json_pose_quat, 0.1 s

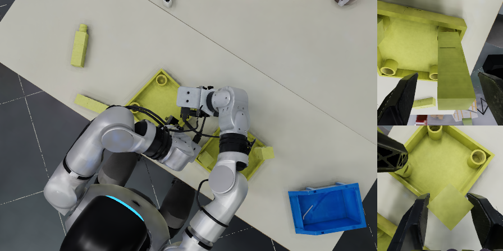R 317 36 114, -27 51 -82, 88 47 0, 42. L 210 53 110, -2 31 -95, -100 -3 1, 69. Camera 228 -22 1043, 4 3 -100, 55 -83 0
{"right": {"position": [0.317, 0.036, 0.114], "rotation": [0.260, -0.490, -0.818, -0.155], "gripper": 0.042}, "left": {"position": [0.210, 0.053, 0.110], "rotation": [0.107, -0.709, 0.687, 0.118], "gripper": 0.069}}

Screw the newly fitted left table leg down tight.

{"right": {"position": [0.316, 0.035, 0.109], "rotation": [0.260, -0.494, -0.816, -0.151], "gripper": 0.000}, "left": {"gripper": 0.067}}
